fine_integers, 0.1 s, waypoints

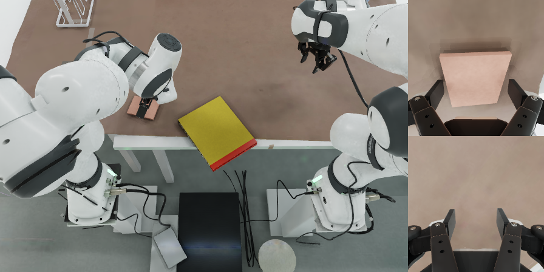R 356 -321 99, -1 0 -100, -80 -60 0, 55. L 231 255 11, -3 39 -92, -97 21 12, 88. Camera -319 8 926, 43 3 -90, 3 -100 -2
35566,-32089,9923,28100,-13986,-90,5502,23100,25480,1144,-17838,22584,4873,8840

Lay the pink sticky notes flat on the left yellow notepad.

35475,-32044,9966,28138,-14000,4,5535,21730,26194,196,-17714,22249,3937,8783
